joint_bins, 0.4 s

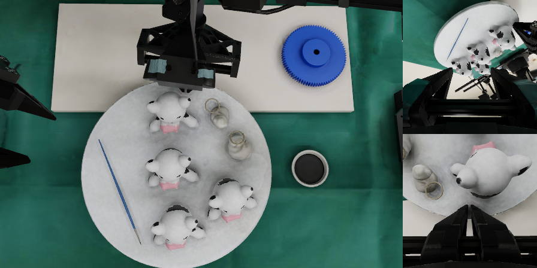R joints -19 33 -14 25 77 -108, 71 16 87, -42 5 -91, 12 99 0, 0. L joints -12 -42 46 6 52 -155, -39 205 223, -3 -55 -83, 77 -55 34, 55. Camera -126 8 677, 20 -3 -98, 1 -100 3

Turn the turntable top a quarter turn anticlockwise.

130 142 103 125 144 119 0 128 128 128 128 128 128 255
